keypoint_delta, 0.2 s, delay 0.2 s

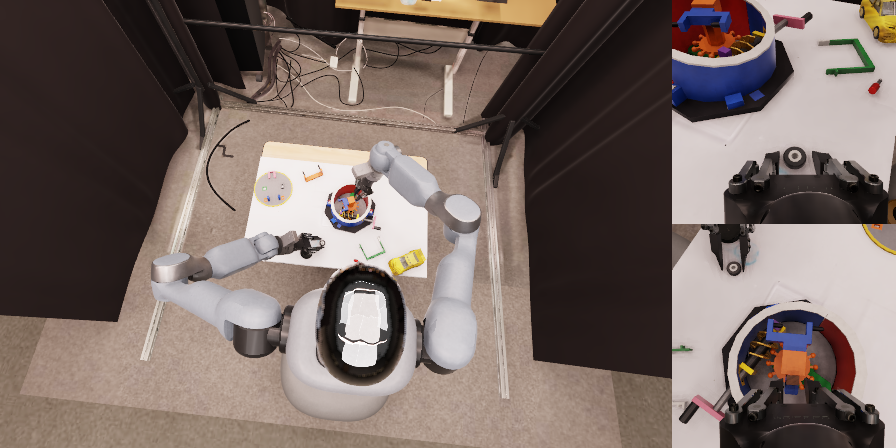R 103 1281 542, -24 97 -10, -38 0 92, 22. L -43 1387 372, 68 70 23, 32 -1 -95, 37. Camera 1400, 1 95 31, 100 -1 0

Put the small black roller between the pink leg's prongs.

R500500500498500504501500496 L498501500492501521507501478
